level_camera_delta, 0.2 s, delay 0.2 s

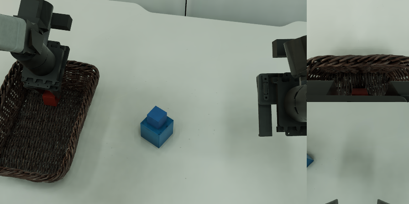R 231 694 469, -3 82 57, 100 1 4, 74. L -225 820 652, 9 90 42, 98 -1 -19, 25. Camera 860, 0 79 61, 100 0 0

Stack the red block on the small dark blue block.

R500500500500500500501 L504460518509500499475
